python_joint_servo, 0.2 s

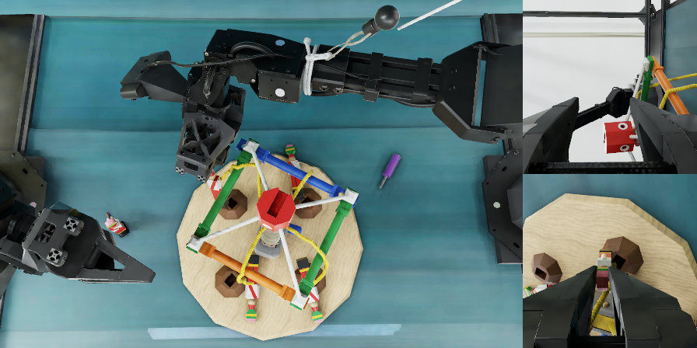R joints -13 38 -32 23 79 4, 45 87 120, -33 17 -93, 87 -31 -37, 8. L joints -16 -36 58 34 -16 54, -129 137 281, -42 -89 -15, 1 16 -99, 38. Camera -160 12 775, 28 -1 -96, 0 -100 1
right.servo_j([-0.219, 0.671, -0.566, 0.399, 1.373, 0.065])
right.gripper.move(0.008)
left.servo_j([-0.284, -0.622, 1.017, 0.598, -0.286, 0.943])
left.gripper.move(0.038)

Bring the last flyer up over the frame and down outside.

right.servo_j([-0.222, 0.675, -0.568, 0.399, 1.376, 0.063])
right.gripper.move(0.003)
left.servo_j([-0.294, -0.612, 1.009, 0.591, -0.279, 0.943])
left.gripper.move(0.039)
